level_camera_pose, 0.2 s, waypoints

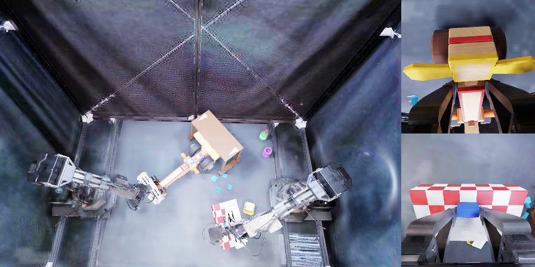R 146 1107 95, -23 96 12, -25 -18 95, 31. L -141 1185 280, 38 87 32, -63 -1 78, 31. Camera 1245, 3 91 42, 100 -3 0
R536777274477596512475482595031 L465796320538587532437499578031

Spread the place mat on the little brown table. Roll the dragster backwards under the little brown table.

R526770284481597514472481594018 L471796325539587531437500578018
